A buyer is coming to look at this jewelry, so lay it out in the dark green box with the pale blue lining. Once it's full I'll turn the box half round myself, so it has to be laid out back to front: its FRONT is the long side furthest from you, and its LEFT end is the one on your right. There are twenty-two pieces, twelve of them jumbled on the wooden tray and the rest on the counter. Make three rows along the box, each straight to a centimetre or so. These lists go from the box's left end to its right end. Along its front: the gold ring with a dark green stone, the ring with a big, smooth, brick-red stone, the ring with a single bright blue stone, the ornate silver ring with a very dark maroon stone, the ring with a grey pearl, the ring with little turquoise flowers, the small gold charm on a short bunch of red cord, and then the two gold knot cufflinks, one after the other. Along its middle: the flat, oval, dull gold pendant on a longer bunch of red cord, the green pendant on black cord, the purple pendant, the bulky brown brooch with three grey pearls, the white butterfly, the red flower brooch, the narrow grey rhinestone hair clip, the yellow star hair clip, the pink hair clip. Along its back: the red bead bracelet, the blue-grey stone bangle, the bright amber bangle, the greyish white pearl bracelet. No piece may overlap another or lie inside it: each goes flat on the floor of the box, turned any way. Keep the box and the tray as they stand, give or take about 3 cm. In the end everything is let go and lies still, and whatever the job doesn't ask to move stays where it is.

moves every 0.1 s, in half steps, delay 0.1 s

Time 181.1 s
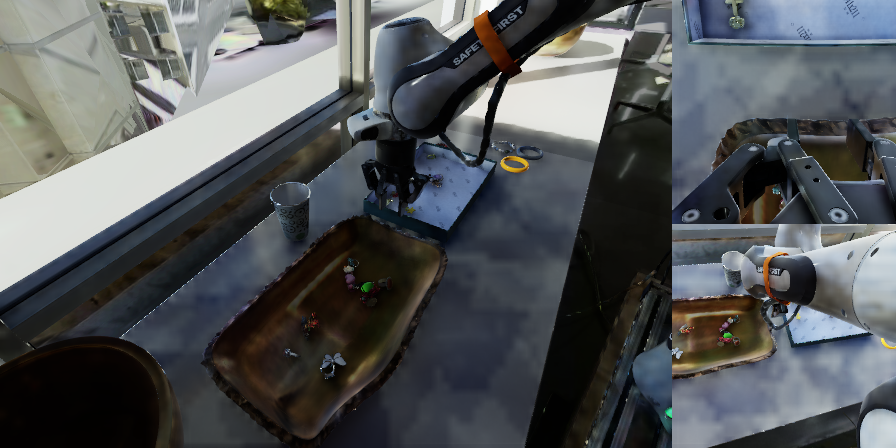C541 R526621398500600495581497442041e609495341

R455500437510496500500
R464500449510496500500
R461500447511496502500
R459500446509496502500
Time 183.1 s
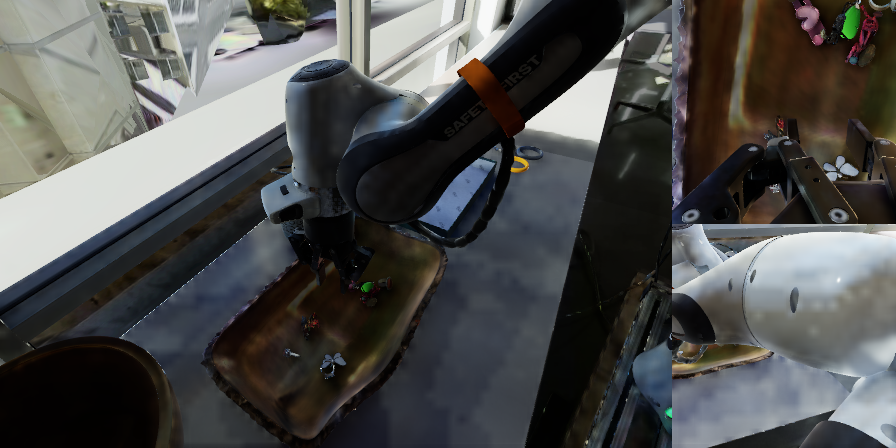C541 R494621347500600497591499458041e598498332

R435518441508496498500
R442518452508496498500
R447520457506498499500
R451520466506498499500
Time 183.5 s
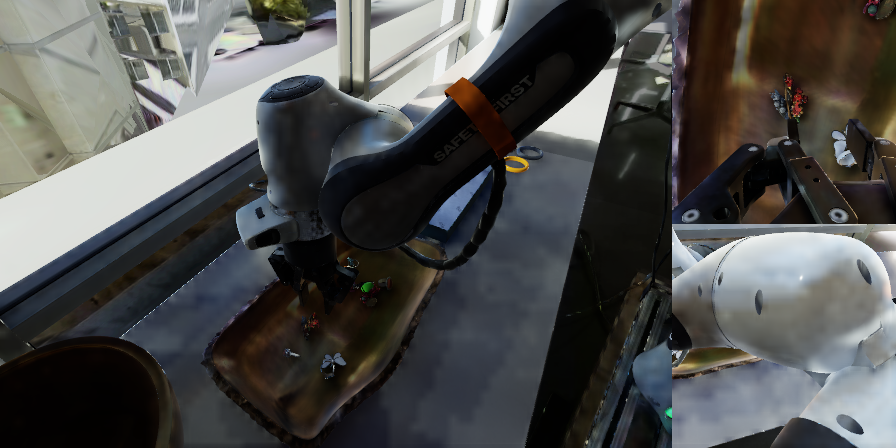C541 R488622338500600497592499461041e594500331

R455518473508498498500
R463516484508500498500
R466516485508500498500
R471516488508502498500
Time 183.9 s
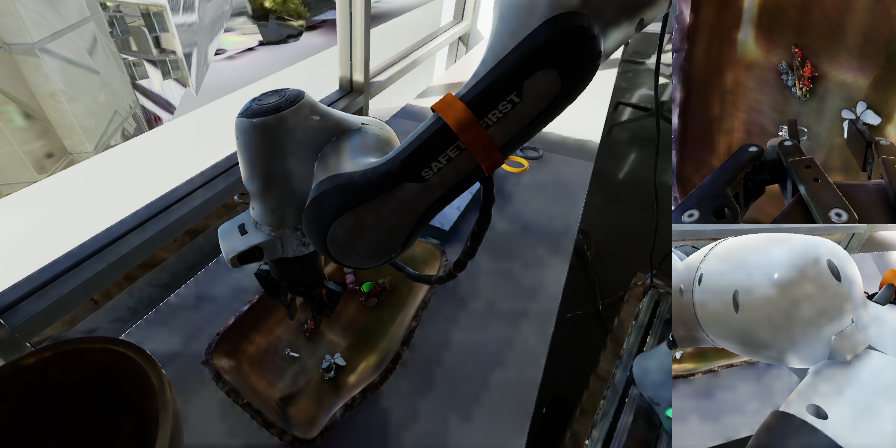C541 R484623333500600497593499463041e590502330

R471516490508502500500
R473516490508502500500
R473518490508500500500
R473518490508500500500
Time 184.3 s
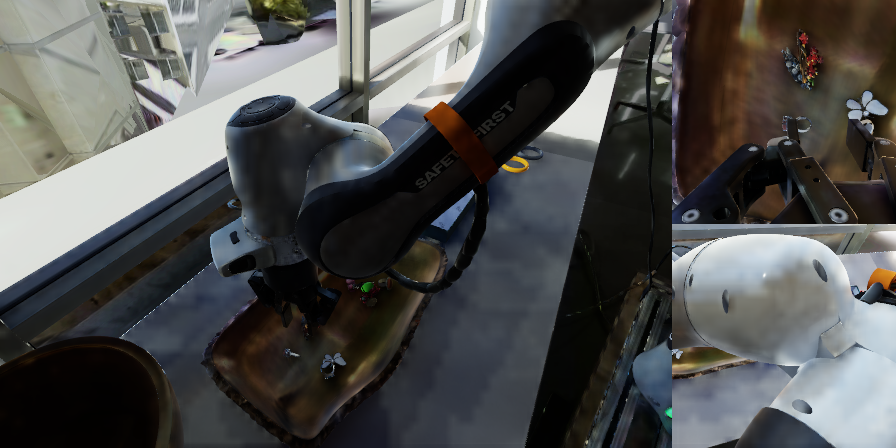C541 R482624331500600497593499463041e589503330

R471518488508500500500
R474516494506502501500
R477514499506502501500
R482512502506502501500
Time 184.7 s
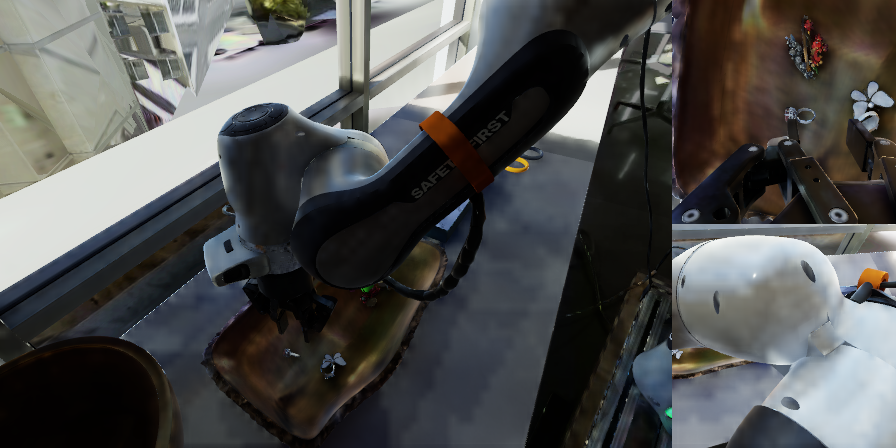C541 R481624328500600497593499464041e588504330

R482510504508502500500
R484510504508502500500
R484510504508502500500
R486510503506502499500
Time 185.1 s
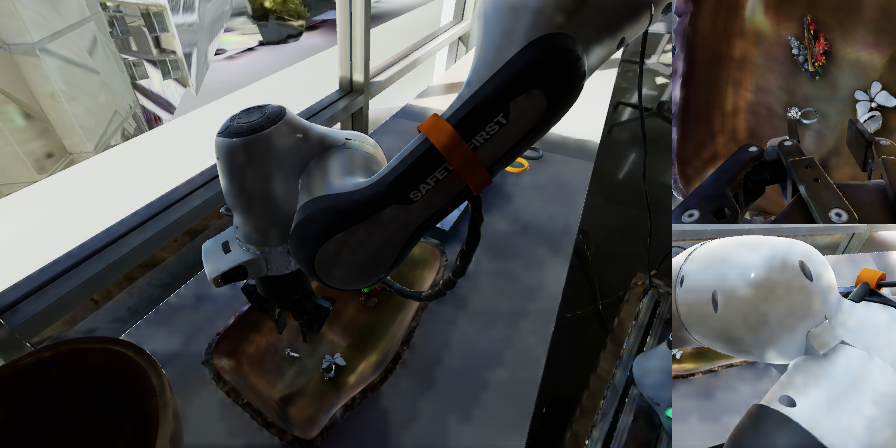C541 R480625329500600498593499464041e587505330

R490508502
R495504505
R497502507
R501498506
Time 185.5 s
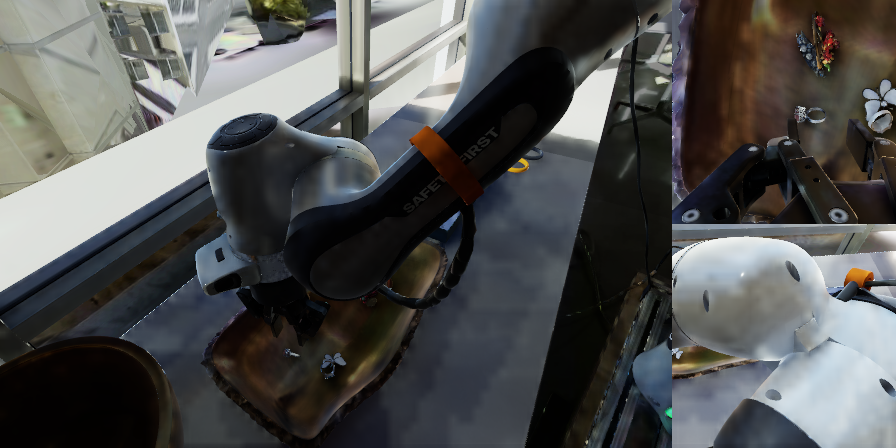C541 R479626328500600500593500463041e585506330

R502498501
R502498500
R504498499
R504498499
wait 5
R499518494
R493536489
R493540487
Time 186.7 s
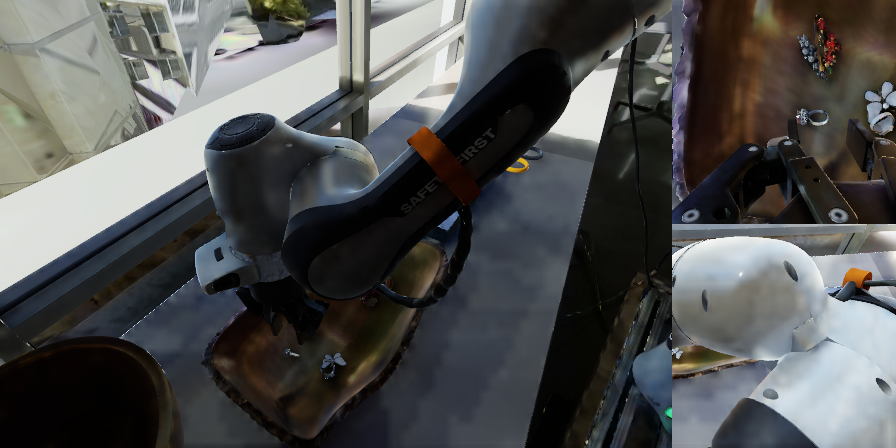C541 R478626329501600500593499463041e585507329

R491550490
R487550495
R483546498
R484540500499502506500
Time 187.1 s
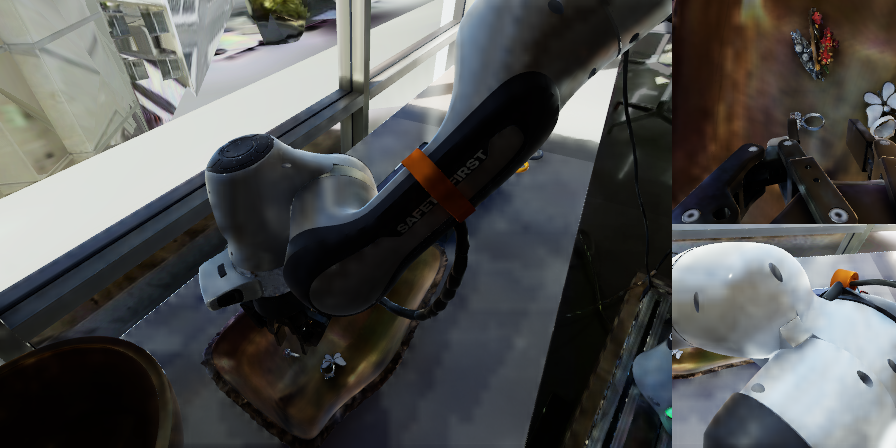C541 R480632327503600500593497464041e582509329

R482534500499502506500
R484530500499502506500
R483526498499500506500
R483524498499500506500
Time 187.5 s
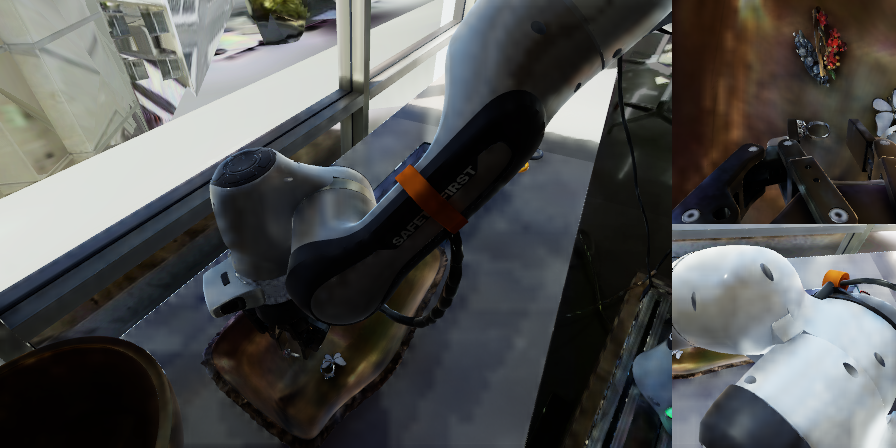C541 R479636328503600500593497463041e581510330

R485524497499500506500
R487522497499500506500
R489520498501500506500
R489516498
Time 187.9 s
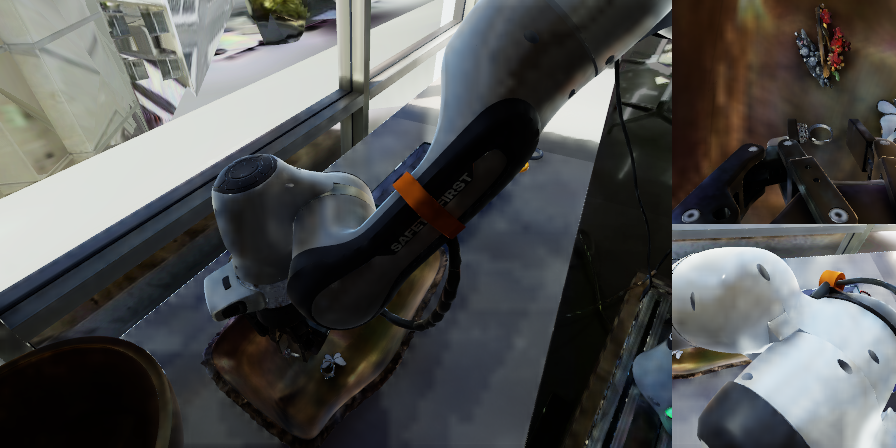C541 R479637328503600500593497463041e580511330

R489514498499502506500
R489512496499502506500
R489512498499502506500
R493512497
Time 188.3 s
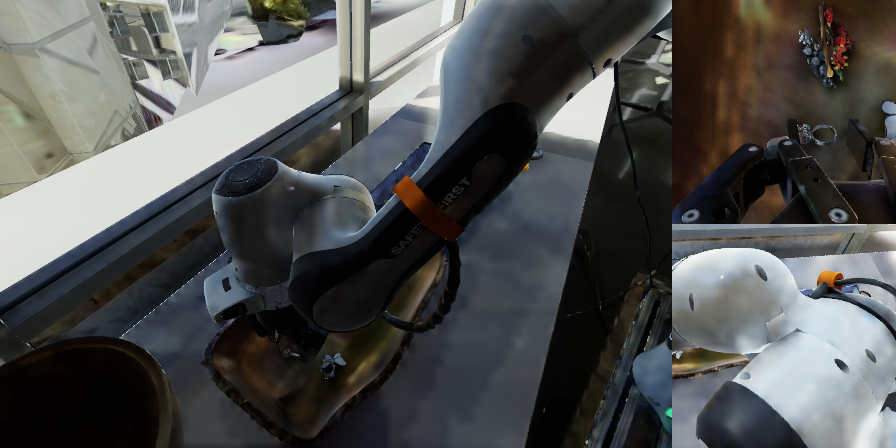C541 R478638327501600500593499463041e580511330

R496508499
R500504500
hold
hold
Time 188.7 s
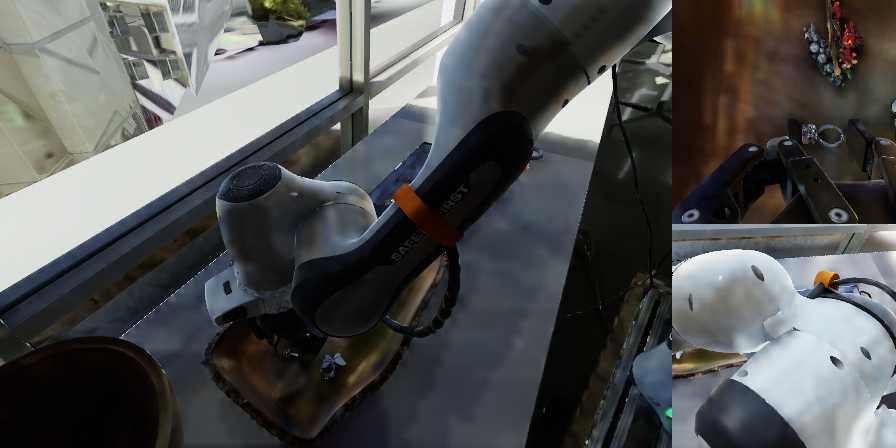C541 R478640327500600500593500463041e579512330

hold
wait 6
R500496500500500500460
R502496500500500500460
R500496500500500500462
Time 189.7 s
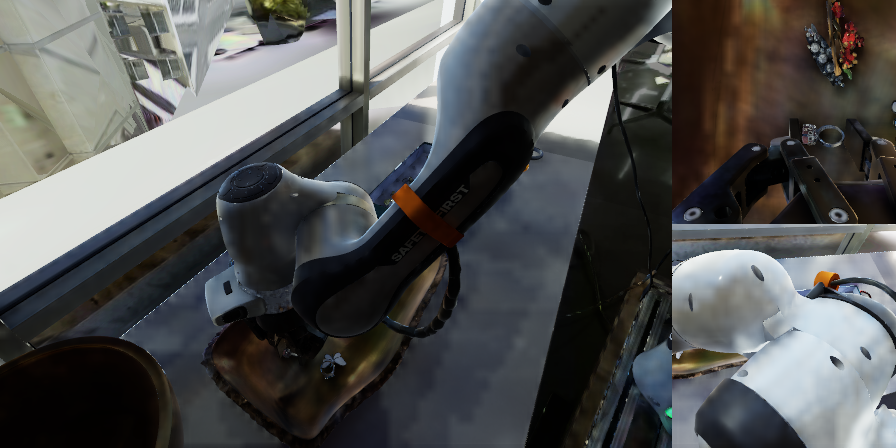C541 R478640327500600500593500463033e579512330

R502498500500500500471
R502498500500500500472
R502500500500500500472
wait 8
R500474500
R502450500
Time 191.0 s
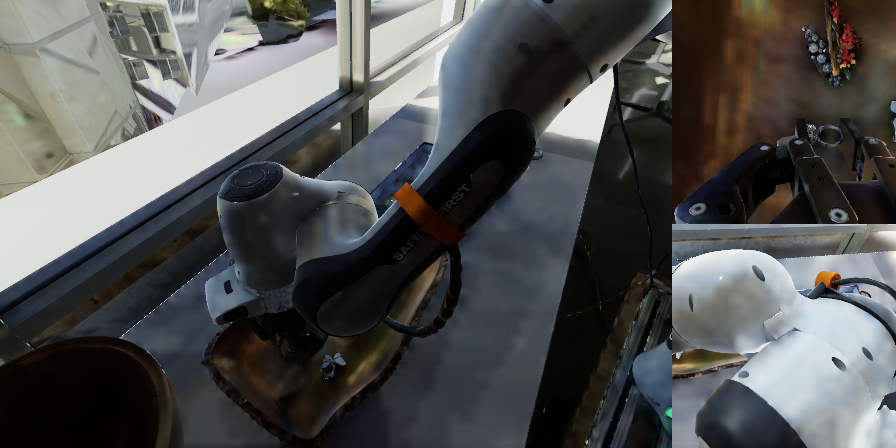C541 R478639327500600500593500463029e580511330

R509438512
R522432524
R536446541499504494490
R546462555497508495490
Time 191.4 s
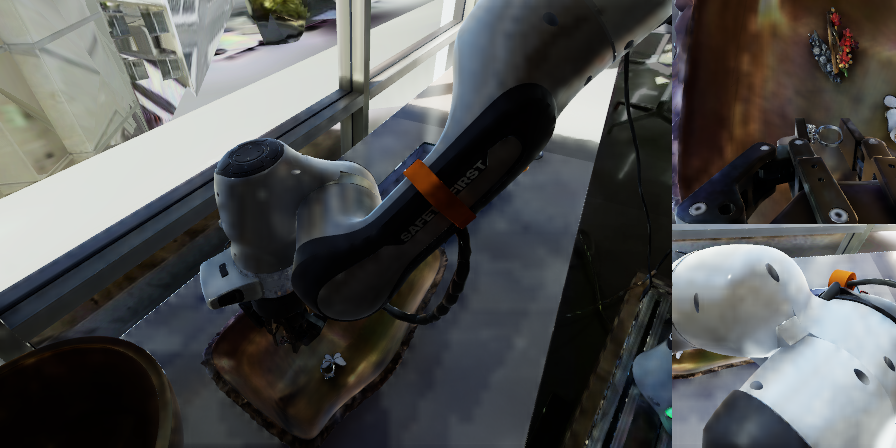C541 R478630330497600502592503462029e584508330

R552476564494512493490
R554484565494514493490
R553488562492514494490
R550488558493514496490
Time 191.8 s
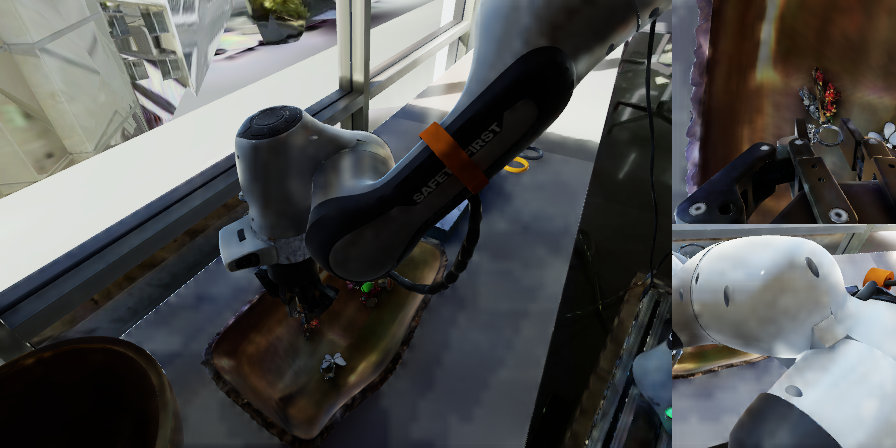C541 R483627340498600503590503456029e588504331

R551488562493514496490
R553488568493514497490
R554488572491516498490
R543490554492512500490
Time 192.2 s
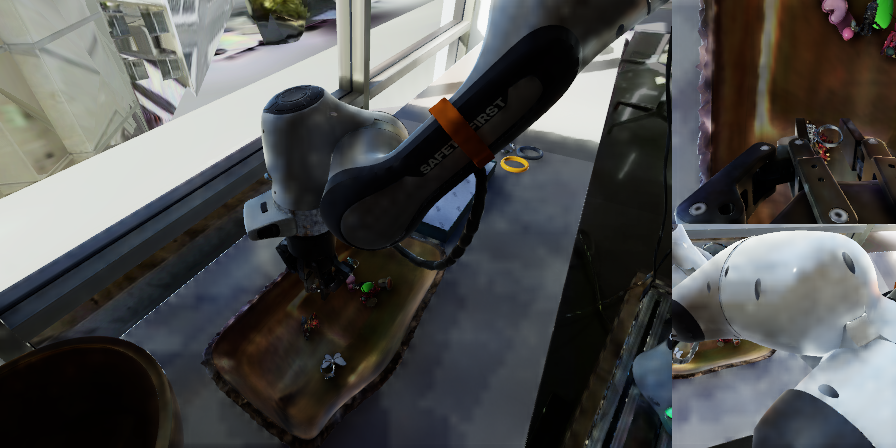C541 R491626353500600503585502447029e593502334

R541490554492512500490
R540492557492514500490
R542492564492516502490
R535494554492512502490
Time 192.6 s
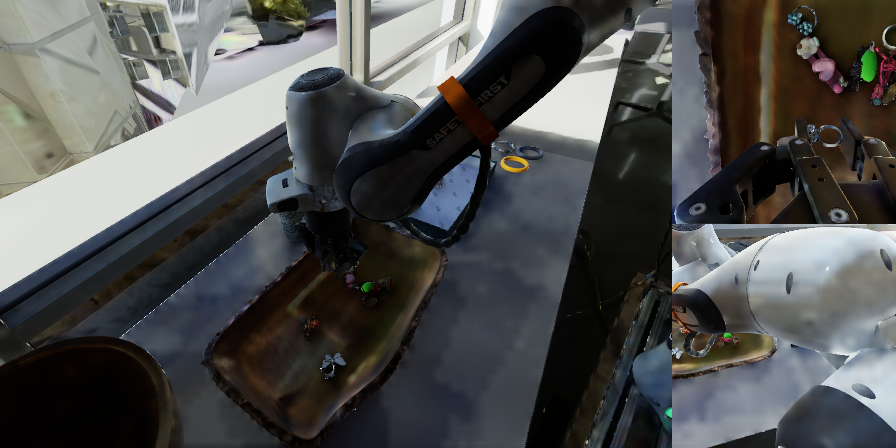C541 R496625362501600503580501440029e596500335

R535494555494512501490
R536496559494512501490
R538496567493514504490
R531496552493512504490
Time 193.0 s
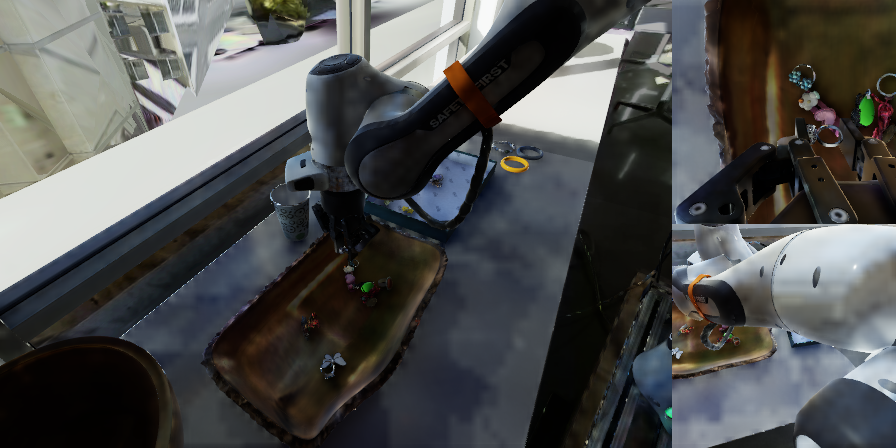C541 R503624374502600503574501433029e599499337

R531496556493512504490
R532496560493514504490
R536496568493514504490
R527498555495512503490
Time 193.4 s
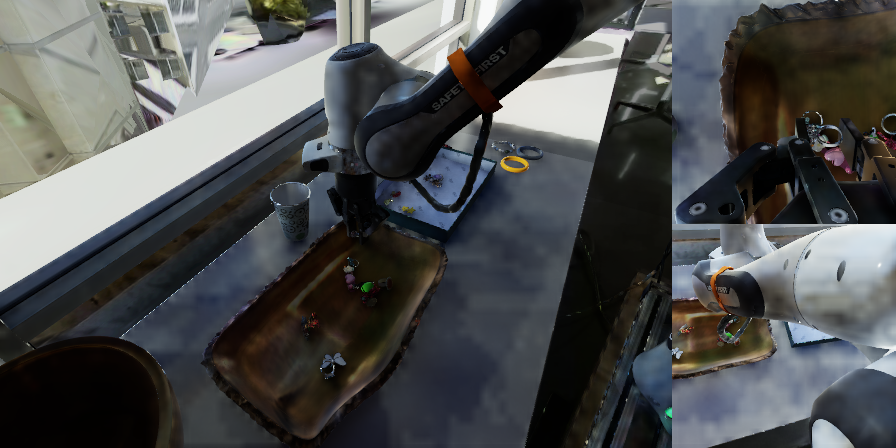C541 R508624383502600502569501428029e601498339

R530498557495512503490
R530500559495512503490
R534500568493514504490
R525500556493512504490
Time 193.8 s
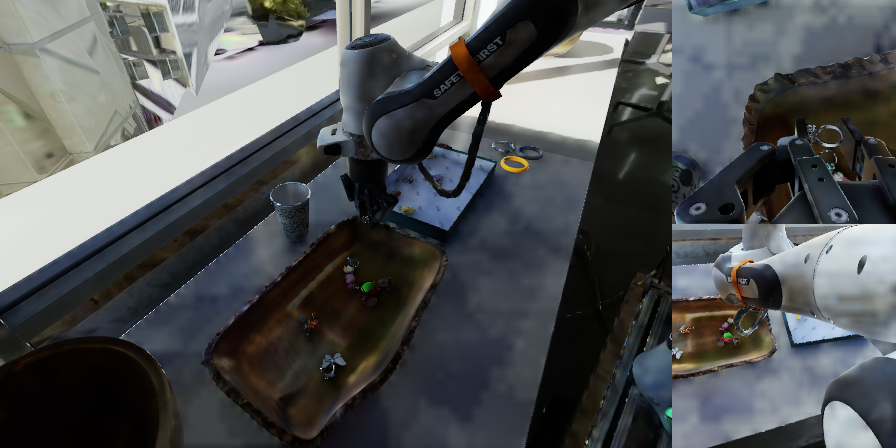C541 R515624395502600503562501422029e602498341

R527498562493512504490
R525498564495514505490
R527498574495514505490
R518498561495512505490
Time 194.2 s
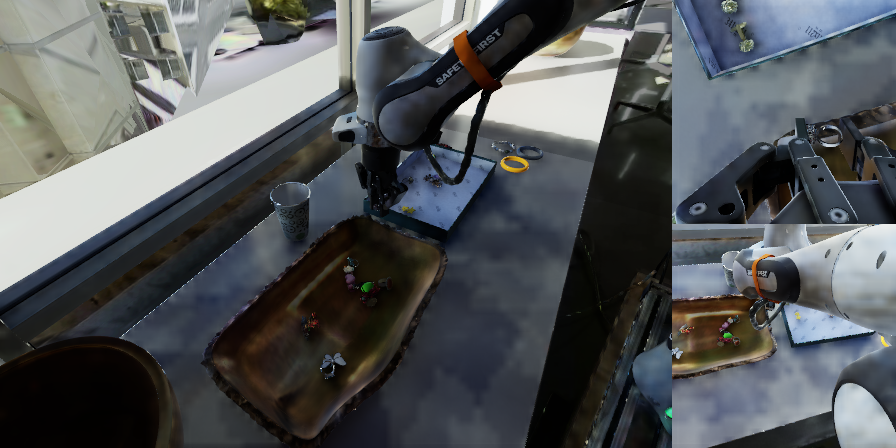C541 R521624404502600502556501417029e604498343

R517500566493512504490
R516502570493512504490
R520504579493514504490
R513506567493510504490
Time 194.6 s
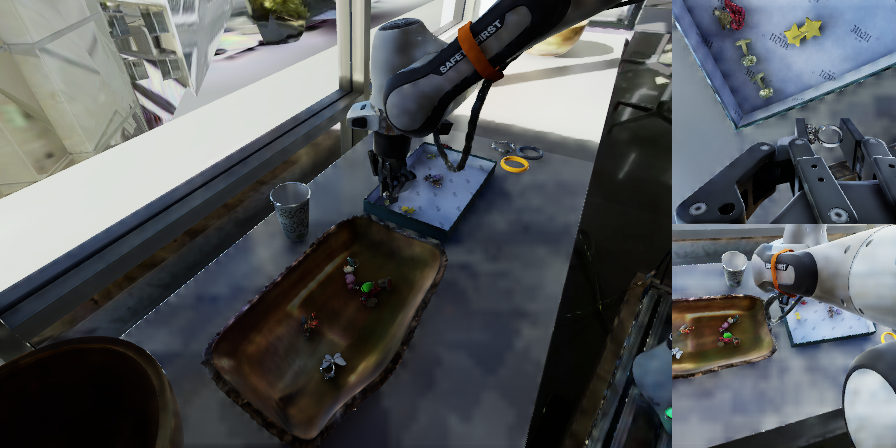C541 R527623414501600503549502413029e605498345

R514510571492512502490
R515512575492512502490
R519514582492514502490
R514514569492512502490
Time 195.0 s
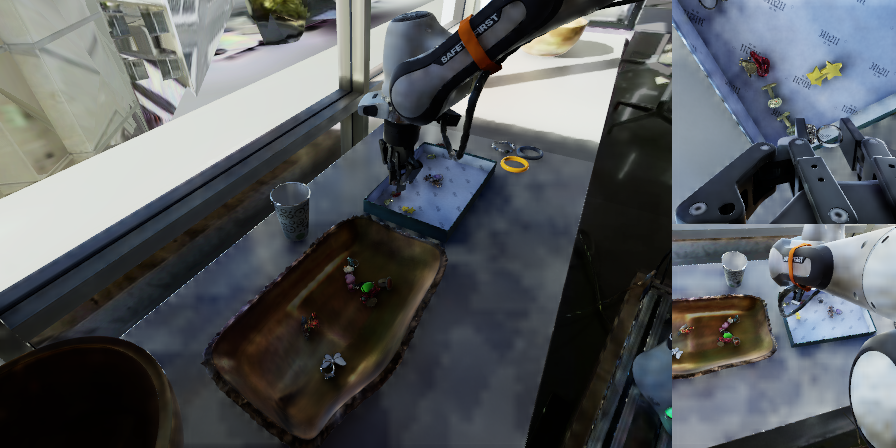C541 R533623425501600503542503409029e606499348

R516514570492512502490
R517514574490512500490
R521514581490514500490
R514514569490512500490
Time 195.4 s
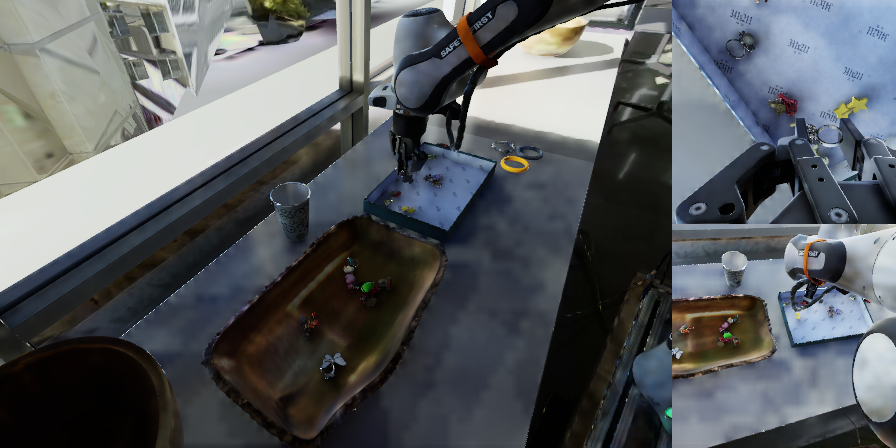C541 R538624435501600504534503406029e605501352

R515516573490512502490
R515518575490512502490
R518520580490514502490
R514518571490510502490
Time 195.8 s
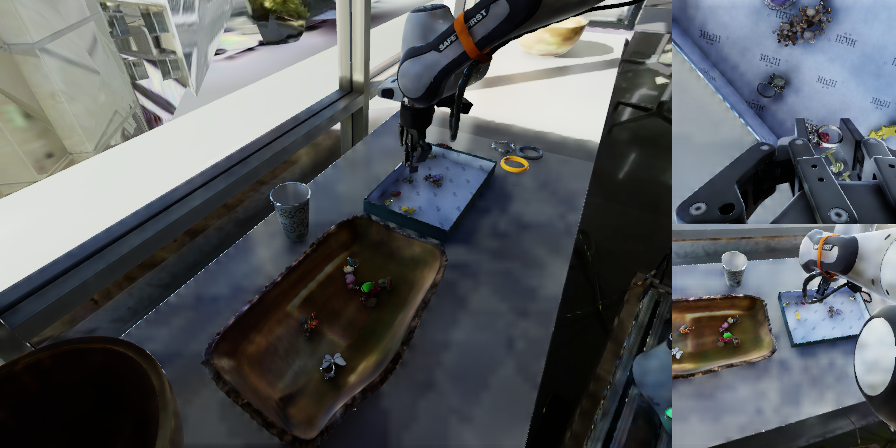C541 R544624446501600504526503403029e605504356

R511520565490508502490
R505520556490508502490
R501520549490506502490
R494518534492504502490
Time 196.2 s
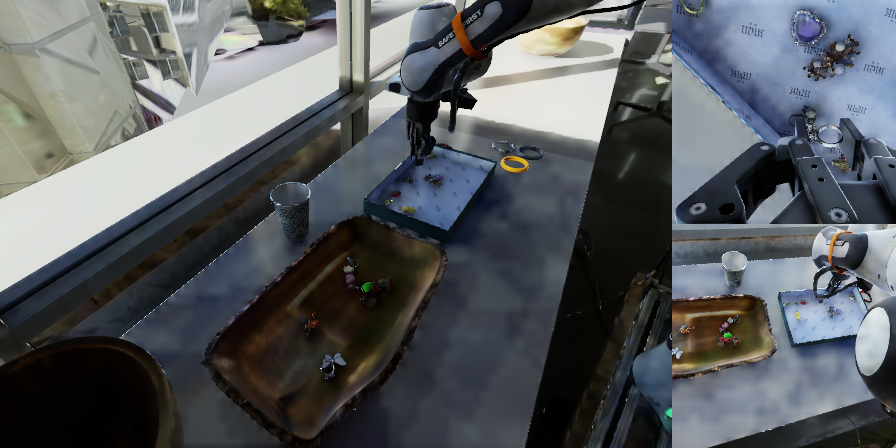C541 R549626456501600503519503402029e604507361

R493518530492502502490
R491518525490502502490
R491516525490502502490
R493516524491504504490
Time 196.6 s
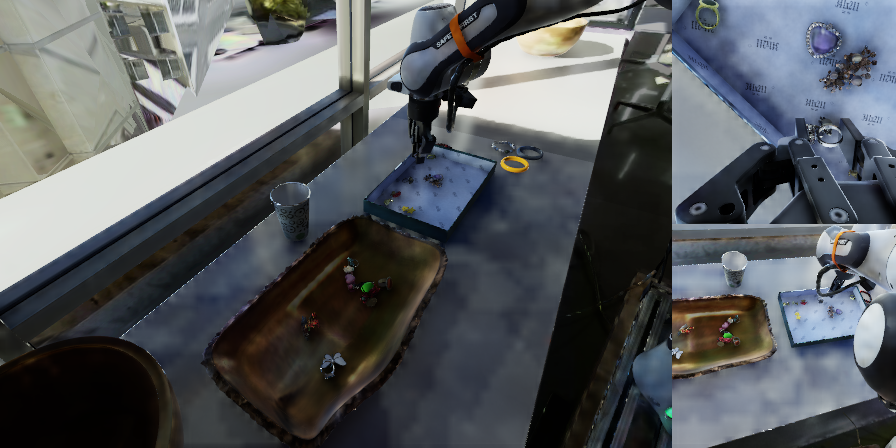C541 R551627459501600503517503401029e604509363

R493516524491502504490
R493518522491502504490
R493518522492502502490
R490516519492502502490
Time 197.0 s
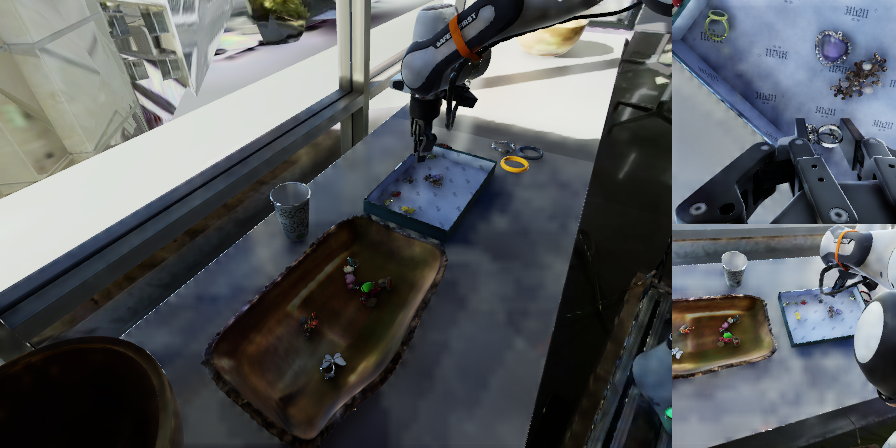C541 R552627461501600503515503401029e603510365

R489514513490500502490
R485512507490500502490
R485512506491500504490
R485512506491500504490
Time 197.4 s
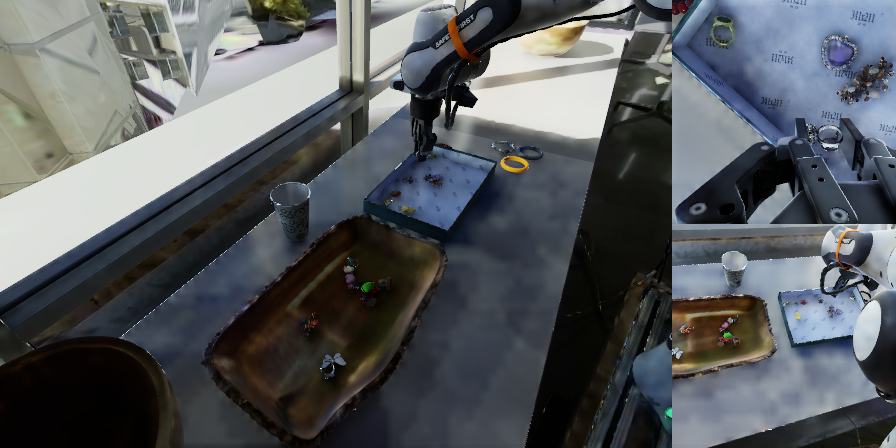C541 R552628463501600503514503401029e603511366

R485512506493500504490
R487510507495498503490
R488506509
R491500506
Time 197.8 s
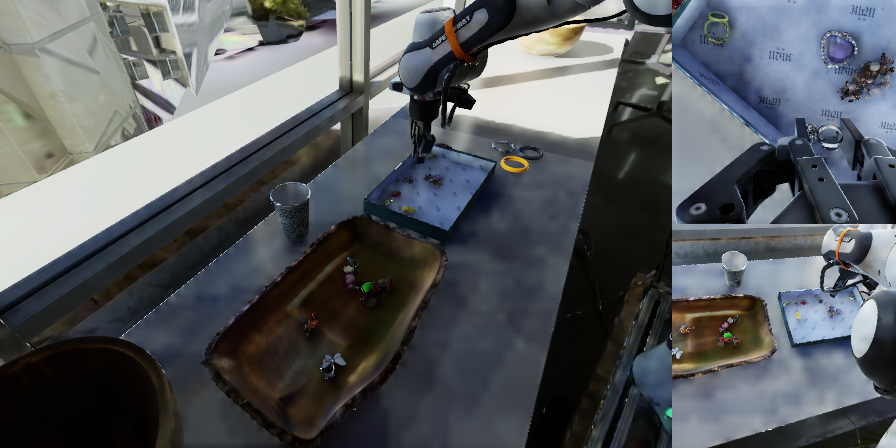C541 R552630463501600500513500401029e602513367

R493496504
R496494499
R499496496
R501498496
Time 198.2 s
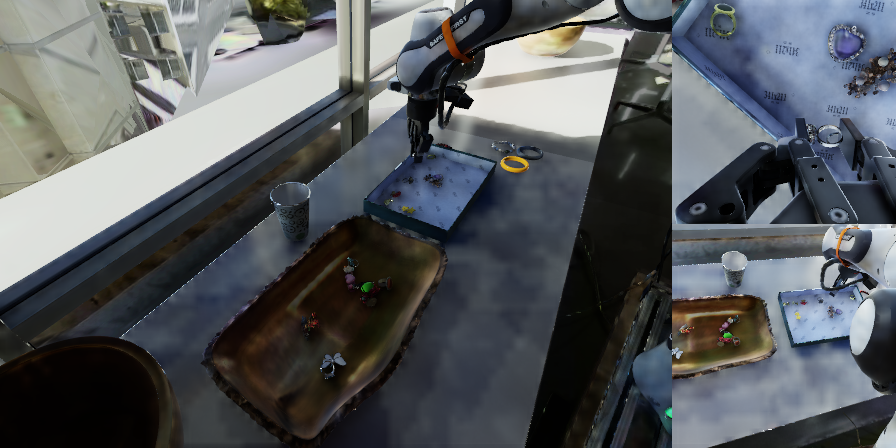C541 R550630464500600500514500401029e602514368

R503498495
R503498495
R503498495
R503498495
R503498495
R503498495
R503498495
R503516495
R503532493
R501532496
R498538500
R496542507
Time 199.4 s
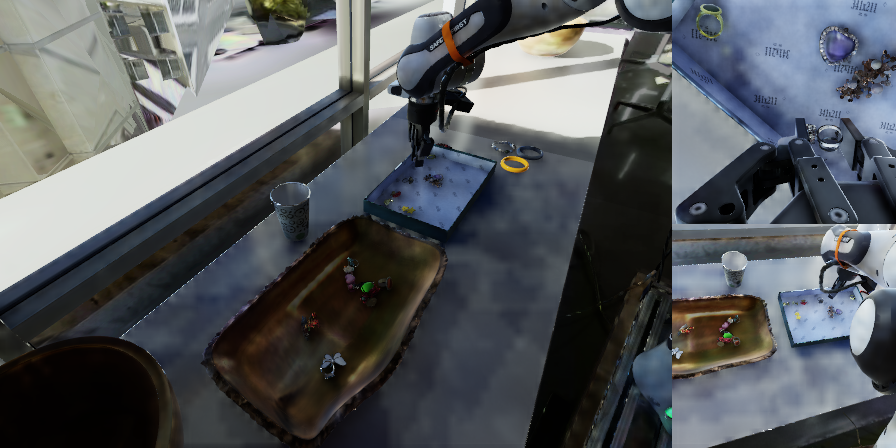C541 R551632462501600498514498401029e602514368

R494544512
R494540512
R493536514
R493532514
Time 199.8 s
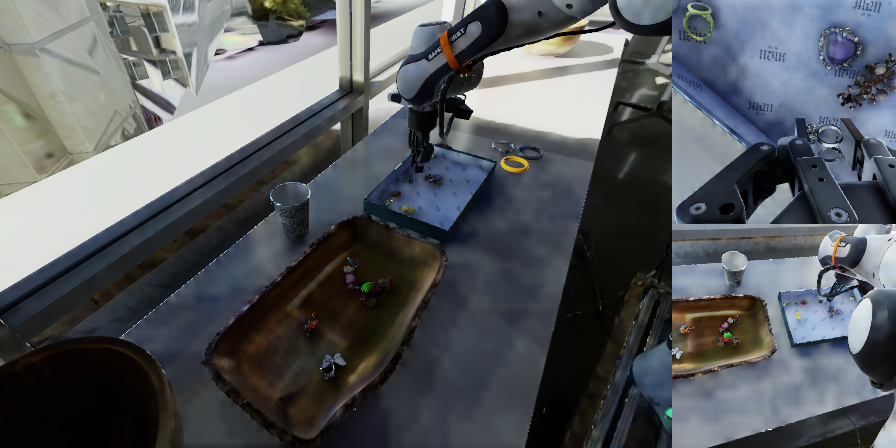C541 R551637461501600498514498401029e601515369

R493528514
R493526514
R493524514
R493522512
